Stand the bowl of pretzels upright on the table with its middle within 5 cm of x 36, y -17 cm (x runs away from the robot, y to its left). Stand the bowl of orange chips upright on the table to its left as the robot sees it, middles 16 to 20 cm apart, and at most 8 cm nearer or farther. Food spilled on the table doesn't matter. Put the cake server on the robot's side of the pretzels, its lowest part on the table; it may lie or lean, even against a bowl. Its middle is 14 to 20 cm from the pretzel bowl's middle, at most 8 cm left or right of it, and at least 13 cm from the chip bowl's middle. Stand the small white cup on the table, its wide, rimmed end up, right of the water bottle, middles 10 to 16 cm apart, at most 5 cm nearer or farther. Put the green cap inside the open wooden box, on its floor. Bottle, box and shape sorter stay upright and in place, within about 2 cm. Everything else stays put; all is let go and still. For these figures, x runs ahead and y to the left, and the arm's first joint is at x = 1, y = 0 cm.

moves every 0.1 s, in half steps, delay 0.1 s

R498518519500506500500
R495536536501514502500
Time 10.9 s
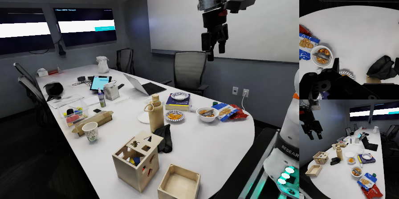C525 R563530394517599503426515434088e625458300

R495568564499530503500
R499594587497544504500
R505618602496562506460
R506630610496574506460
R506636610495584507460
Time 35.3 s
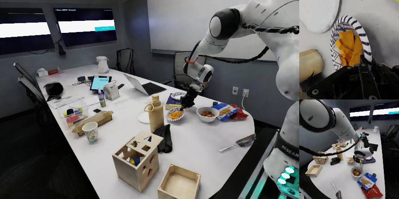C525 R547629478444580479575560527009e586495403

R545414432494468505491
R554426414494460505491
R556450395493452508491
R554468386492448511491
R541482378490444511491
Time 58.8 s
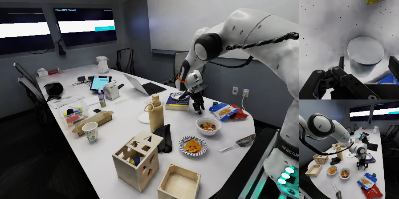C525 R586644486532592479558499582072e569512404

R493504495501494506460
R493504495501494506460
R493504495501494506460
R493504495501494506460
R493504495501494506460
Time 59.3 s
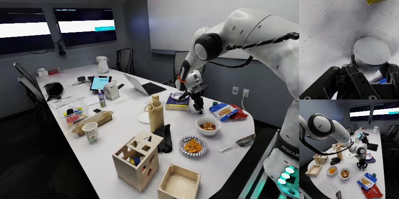C525 R586644486532592479557499582040e569512404

R493504495503494505460
R493502495503496505460
R493502495
R493502495
R493502495
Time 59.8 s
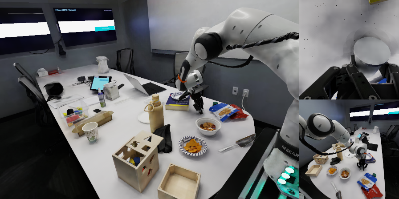C525 R586645486531593479556499583040e569511404

R493502495
R493502495
R493502495
R493502495
R493502495
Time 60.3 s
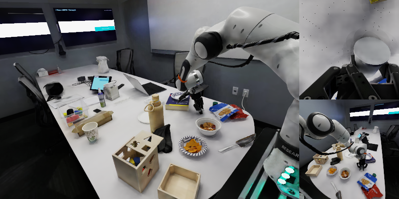C525 R585645486531593481555499583040e569510403

R497488484
R501474475
R506450471
R511426472
R513406485
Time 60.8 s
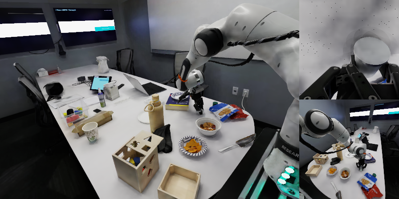C525 R584641483529594481556500583040e570505402

R514398498
R519418498
R522444494497500493490
R522466490494500492490
R522480490494500492490
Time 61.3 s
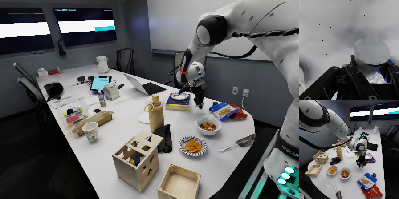C525 R584632483526595482556500583040e571498399

R521482492496498491490
R522482494496498491490
R521480497496498491490
R519480498496498491490
R520478499496500491490
R503480492497496499490
R485482487498490505490
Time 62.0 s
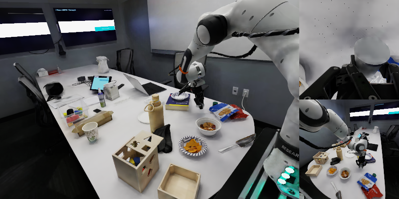C525 R584632483526595481555501583040e571497399

R457482476501484521490
R434484469504478536490
R417484462505472551490
R412482456505468562490
R414480455506464568490
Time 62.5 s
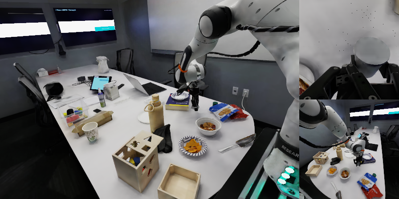C525 R569633478506599486540511591040e575492398

R418478455508462572490
R424480457509460573490
R425484458509460573490
R424490461510460573490
R420496463510460573490
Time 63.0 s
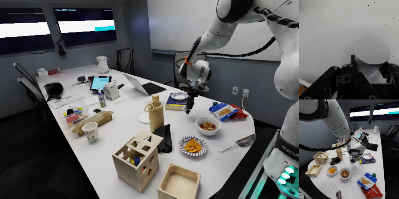C525 R550631469461591487507518598040e591487400

R417504466508460572490
R411514467505460571490
R412524473503464567490
R411530485502468565490
R418540495502474559490
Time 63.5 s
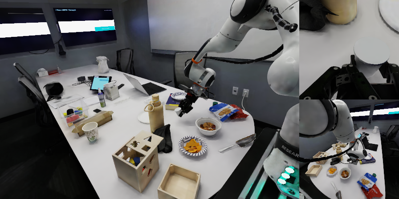C525 R533631460431569477476508597040e604495405

R423550501501478553490
R446562508500484542490
R467570514498488532490
R488566512496494520490
R503560510494496512490
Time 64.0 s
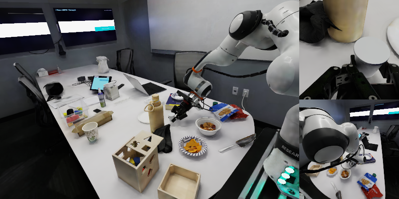C525 R522638459420552471464497593040e608510410

R510542506495498507490
R512528506494498505490
R518518496495496503540
R523514487495496503540
R522514485494496501540
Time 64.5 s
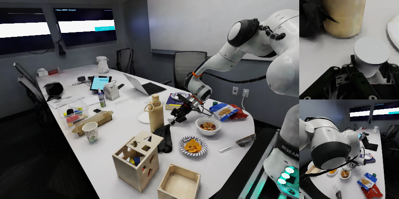C525 R522642459419550471464496593048e608516412

R522514485492498502532
R519514484492498502523
R519514484492498502513
R518514487494496501500
R516512488494498501500
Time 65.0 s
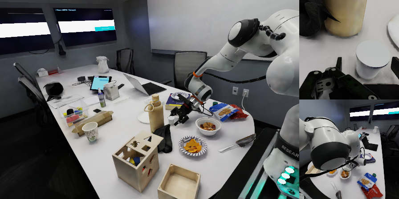C525 R522642459418550471464496593079e609516412

R516512488494498501500
R516512488492498502500
R516512488491498500500
R516512488491498500500
R516512488491498500500
R516512488491498500500
R516512488491498500500
R517514490493498499500
R515514495
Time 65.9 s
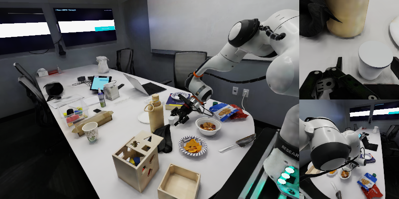C525 R523642458418549470464497593079e609516412

R509510500
R504506503
R502506504
R502506504
R502506504
R504506503
R504506503
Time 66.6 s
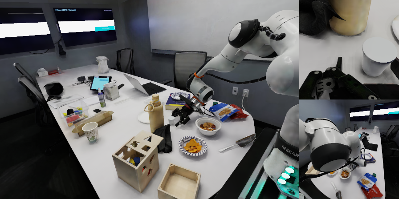C525 R524643457418549469464498593079e609517412

R502506504
R501506502
R501506502
R501506502
R512496503
R526484503
R544464517501496497500
R558444528505494496500
R583430549515480490500
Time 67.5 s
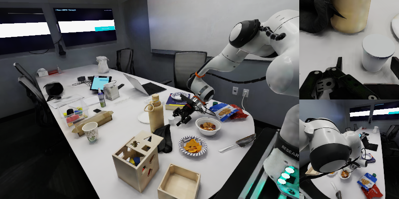C525 R528641459419549468463498593079e610515411

R604424563524468486500
R622428575535454481485
R634434580544444477485
R640444579552434475487
R641454577556426473500
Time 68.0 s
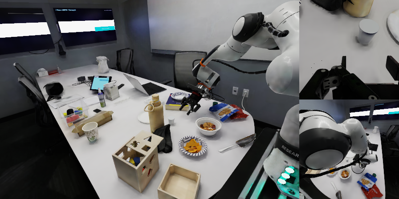C525 R555629474438567460434484573064e611508409

R637460574559422474500
R637466572560420473500
R638468571559420474500
R640468570559420474500
R644472578561420475500
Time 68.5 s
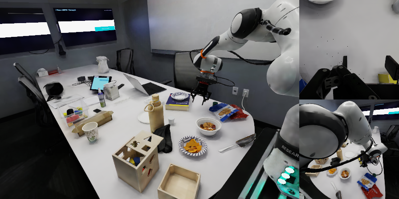C525 R581624487469588464407480532064e610503408

R646476579561420475500
R648482573558424477500
R647486567551426478500
R629502556542438482500
R610516549536446487500
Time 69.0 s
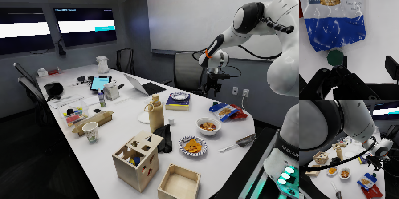C525 R610622503496599489402494484064e611498406

R566534526525462492500
R528546509516474497500
R501538502511484499500
R488524503507488501500
R487508506507490501500
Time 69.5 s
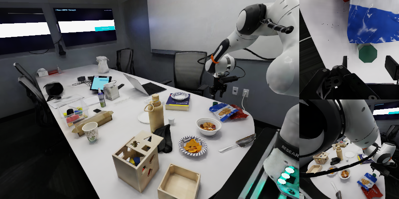C525 R620629504500600497404499471064e614499406

R489498510507490501500
R489496510507492501500
R491496509507492501500
R491496509507492501500
R490496507507492501500
R490496507507492501500
R490496507507492501500
R490498507505492502500
R490498507505492502500
R490498503504494500500
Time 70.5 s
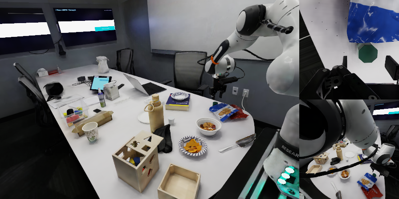C525 R620629505500600498405500470064e614500406

R490498503504494500500
R492498502504494500500
R494498501504494500500
R496496502503494501500
R496496502503494501500
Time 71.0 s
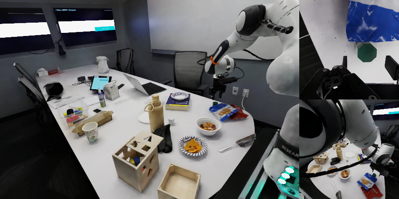C525 R619629505500600498405500469064e614500406

R496496502
R496496502
R496496502
R496496502
R496496502
R496496500
R496498497
R496496497
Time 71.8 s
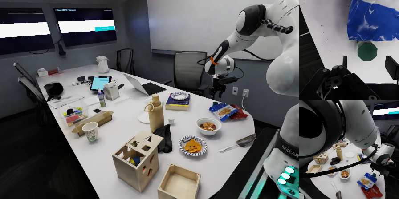C525 R619629506500600500406500467064e614500406

R496496497
R496494497
R496494497
R496510500
R495526503500498500500
R493544503
R494562505500496500500
R496568506
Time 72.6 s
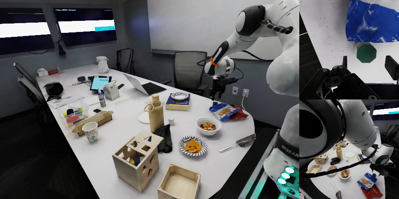C525 R618632505500600499406500465064e614501407

R501566506
R503554510
R505544511
R507528514
R508518516
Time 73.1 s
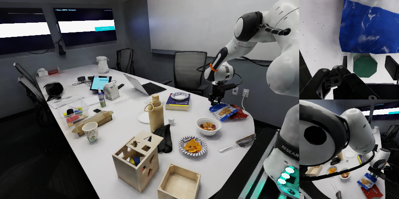C525 R617641503499600499407499465064e614505408

R506512517502500499460
R506510517502500499460
R506512517502500499460
R505512515501500497460
R507512514501502497460
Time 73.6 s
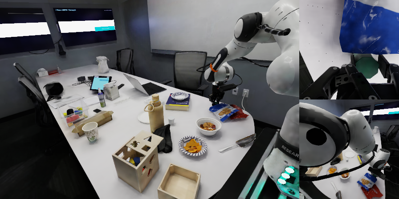C525 R617641503499600499407499464037e614506409

R507512514501502497463
R507512514501502497463
R507512514501502497463
R505512515
R504512513
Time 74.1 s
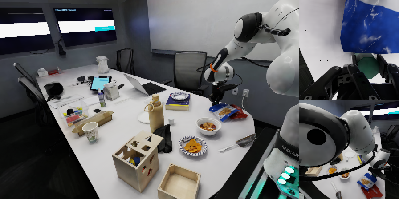C525 R618641504500600500407499464037e614506409

R502512508
R502512504
R501512502
R501512502
R501512502
R501512502
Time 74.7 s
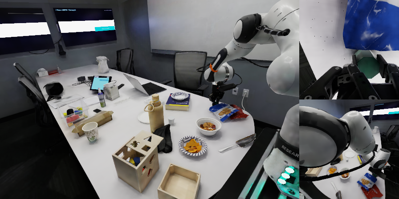C525 R618641505500600500407500464037e614507409

R500500491
R500486482
R500464478
R499444474
R499422479
R499406485
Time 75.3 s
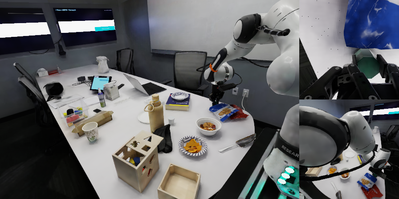C525 R618639506500600501407501464037e613506409

R499418480
R497436475
R496458469
R495472467495502503490
R494476469495502503490
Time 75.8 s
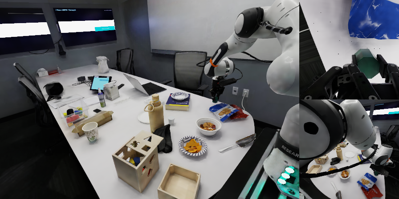C525 R618632507501600502407502464037e613502407

R495474471
R497472475
R495472476
R495472476
R495472476
R495472476
R495472476
R496472478
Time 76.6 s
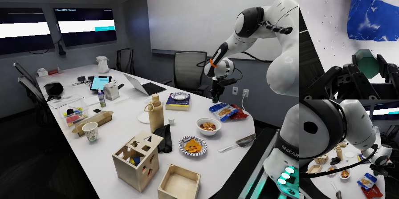C525 R618631506501600501407501464037e613501407

R497478479
R496486487
R496496491
R497500493
R496502495
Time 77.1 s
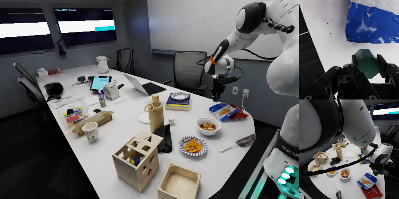C525 R618629504501600500407501464037e613497406

R496502495
R496500497
R496500497
R495500498
R495500498
R495500498
R496500500
R487486482499498503490
R476470465499496503490
R460456439499490503490
R448444419502484504490
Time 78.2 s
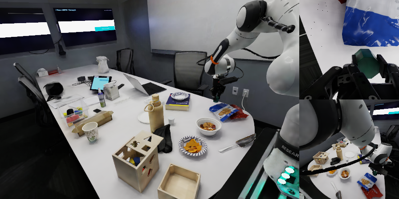C525 R616627500501600498407500464037e612493403

R434440394504476503490
R424440374504470500490
R418446357504464500490
R417450349504460500490
R415458346504456500490
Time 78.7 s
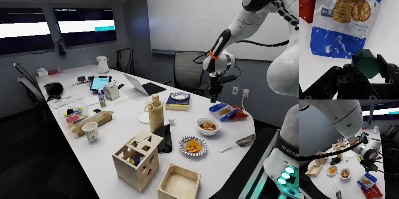C525 R601618480499600497413498450037e609477393

R418462347506454499490
R418466351506452499490
R417470354506450499490
R417472358506448499490
R416474363509448500490
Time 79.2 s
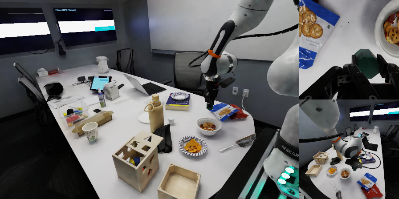C525 R584615450500600496430497428037e603463378

R416478365509448500490
R416480367509446500490
R414482371508446503490
R413484373508446503490
R412488376508446503490
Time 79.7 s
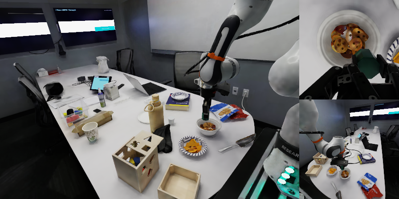C525 R567614421500600496456496410037e596456366

R408490378508448503490
R406494379511448504490
R404496382509448505490
R399500382509450505490
R396502384509454505490
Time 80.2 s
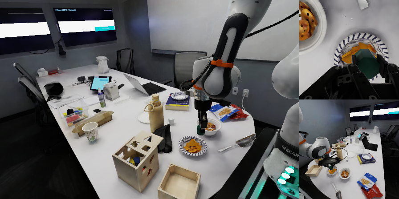C525 R552616393502600496487496401037e589454358

R390508382508456507490
R386512382506458508490
R383518381504462509490
R380524378502464508490
R377532382499466507490
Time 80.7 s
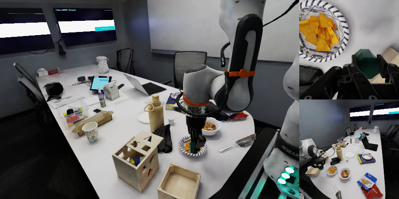C525 R536618367503600500515500401037e580455354

R374538385497470508490
R378548399496474506490
R385558409496478506490
R406578443495484504490
R425594469495490504490
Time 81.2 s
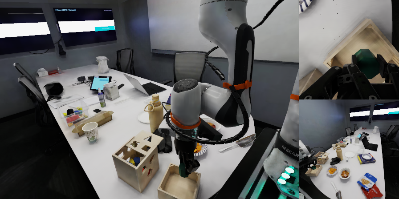C525 R520624346501600501531501405037e566460353

R446598490495496503490
R462598498495498503490e390590520
R471584500
R475570499
R475548499
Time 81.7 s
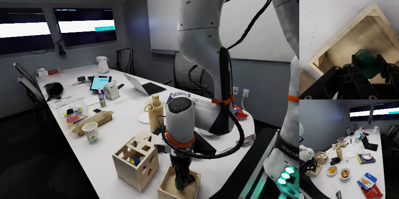C525 R518638345502600500532500405037e551470354

R472532498
R483520497497498504521
R496514495498498505521
R496512495498498505521
R489512496497498504515
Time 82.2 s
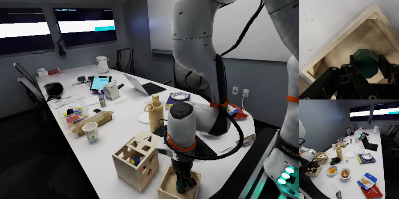C525 R520640345501600501532500405053e547473353

R481512498497498504505
R479512499
R478512500
R478514500
R478514500
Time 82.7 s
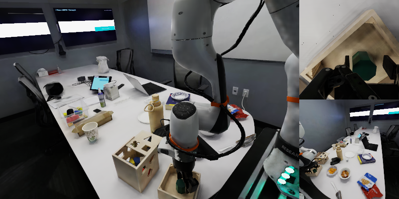C525 R520640345501600501532501405058e547473351

R479514499
R479514499
R479514499
R479514499
R479514499496496502500
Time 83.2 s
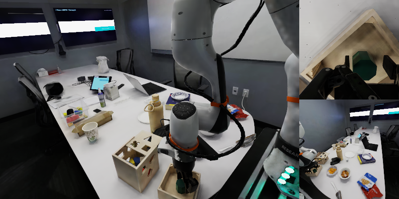C525 R520640345500600501532501405058e547474351

R482512500
R486510498
R486510498
R486508498
R486508498
R486508498
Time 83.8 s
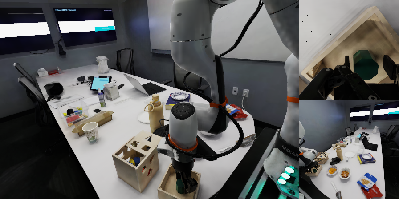C525 R520640345500600501532501405058e546474351

R488508497
R488508497
R489508496
R490508498
R490508498
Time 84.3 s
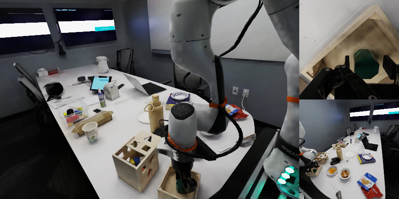C525 R519641345500600500532500405058e546474351

R490506498
R490506498
R500492496
R510476493
R514450493
R517422494
R498394487
R487378486
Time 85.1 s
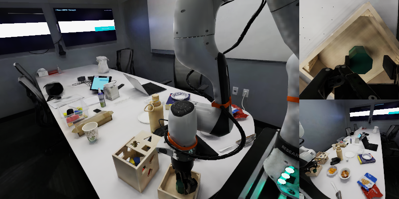C525 R518635342500600497532497405058e552470352

R468378475506496499500
R459388466508494498500
R463404473508494498500
R470416483508494498500
R487444500505496497500
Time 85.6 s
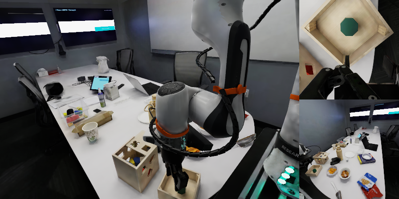C525 R508617333499600497532498405058e567458349

R502466513505496497500
R510482515
R511490515
R510492511
R507490510
